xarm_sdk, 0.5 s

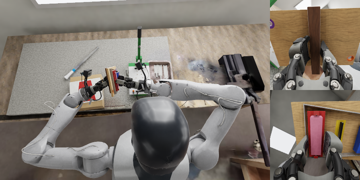R 373 136 299, 21 97 14, 53 1 -85, 33. L 398 187 249, 33 -90 29, -54 6 84, 22. Camera 57 57 1015, 34 -1 -94, -6 -100 -1
right.set_servo_cartesian([373.0, 136.1, 298.9, -80.6, -30.7, -17.0])
right.set_gripper_position(234)
left.set_servo_cartesian([398.2, 187.2, 248.8, 71.2, -27.8, 29.4])
left.set_gripper_position(155)

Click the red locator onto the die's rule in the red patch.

right.set_servo_cartesian([373.1, 136.2, 298.9, -81.1, -30.8, -16.1])
right.set_gripper_position(339)
left.set_servo_cartesian([394.2, 183.4, 248.6, 71.2, -28.1, 28.5])
left.set_gripper_position(54)
